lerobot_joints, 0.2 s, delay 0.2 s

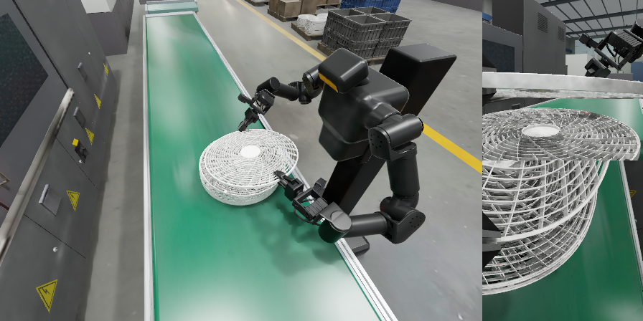R joints 24 -35 -31 -136 -97 68 -49, 361 -342 197, 66 3 -75, -11 -98 -14, 6. L joints 11 31 0 -109 -55 -62 -7, 325 78 243, 32 -95 -2, 0 2 -100, 13. Camera 655 615 973, -20 -66 -72, -95 30 0
{"right_j1.pos": 24.0, "right_j2.pos": -35.4, "right_j3.pos": -30.6, "right_j4.pos": -135.6, "right_j5.pos": -97.1, "right_j6.pos": 67.6, "right_j7.pos": -49.2, "right_grip.pos": 5, "left_j1.pos": 11.3, "left_j2.pos": 31.0, "left_j3.pos": 0.4, "left_j4.pos": -108.9, "left_j5.pos": -54.5, "left_j6.pos": -62.2, "left_j7.pos": -7.0, "left_grip.pos": 12}

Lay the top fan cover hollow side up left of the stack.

{"right_j1.pos": 24.0, "right_j2.pos": -35.6, "right_j3.pos": -30.9, "right_j4.pos": -135.2, "right_j5.pos": -97.8, "right_j6.pos": 67.8, "right_j7.pos": -49.4, "right_grip.pos": 0, "left_j1.pos": 11.3, "left_j2.pos": 31.0, "left_j3.pos": 0.3, "left_j4.pos": -109.2, "left_j5.pos": -53.8, "left_j6.pos": -62.4, "left_j7.pos": -6.7, "left_grip.pos": 0}
